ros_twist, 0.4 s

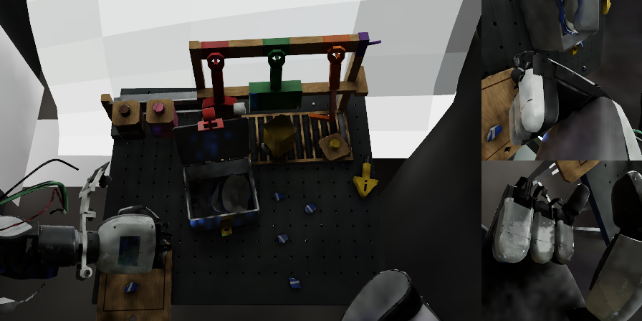R 220 108 52, 98 -21 -5, 1 -19 98, 27, tips 51 106 74, 54 53 78, 28 80 14, 41 79 -2, 54 79 -14. L 387 182 37, -3 2 -100, -4 -100 -2, 66, tips 37 -121 76, 37 -29 80, 23 -73 15, 37 -72 0, 53 -72 -12. Camera 147 -12 851, 43 0 -90, -4 -100 -2

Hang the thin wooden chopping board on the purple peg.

right_twist: {linear: {x: -0.024, y: 0.050, z: -0.064}, angular: {x: -0.25, y: -0.06, z: 0.33}}
right_gripper: {position: 0.033}
right_thumb: {thumb_x: 0.000, thumb_y: 0.000, thumb_z: 0.000}
right_index: {index_x: 0.000, index_y: 0.000, index_z: 0.000}
right_middle: {middle_x: 0.000, middle_y: 0.000, middle_z: 0.000}
right_ring: {ring_x: 0.000, ring_y: 0.000, ring_z: 0.000}
right_little: {little_x: 0.000, little_y: 0.000, little_z: 0.000}
left_twist: {linear: {x: 0.002, y: 0.001, z: 0.000}, angular: {x: 0.00, y: 0.00, z: 0.01}}
left_gripper: {position: 0.072}
left_thumb: {thumb_x: 0.000, thumb_y: 0.000, thumb_z: 0.000}
left_index: {index_x: 0.000, index_y: 0.000, index_z: 0.000}
left_middle: {middle_x: 0.000, middle_y: 0.000, middle_z: 0.000}
left_ring: {ring_x: 0.000, ring_y: 0.000, ring_z: 0.000}
left_little: {little_x: 0.000, little_y: 0.000, little_z: 0.000}
